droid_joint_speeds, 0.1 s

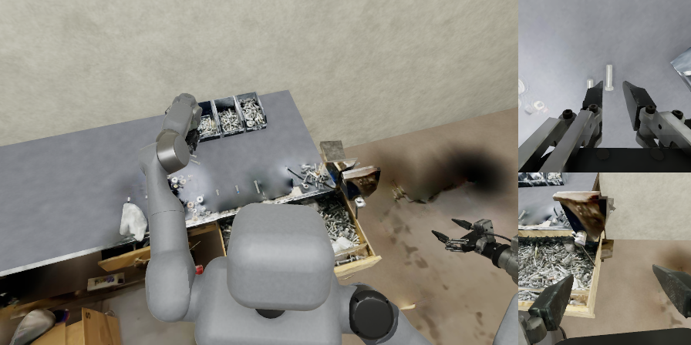R joints -126 39 111 94 40 -23 -75, 304 -565 233, 69 41 -59, 51 -86 0, 88. L joints -39 -76 133 -35 130 22 -60, 672 350 36, 4 8 -100, 92 -39 1, 22. Camera -120 31 1181, 52 1 -85, 6 -100 2

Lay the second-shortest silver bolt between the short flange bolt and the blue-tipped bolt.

[0.00, 0.00, 0.00, 0.00, 0.00, 0.00, 0.00, 0.00, 0.11, -0.02, -0.01, 0.12, 0.00, 0.02, 0.02, 0.78]
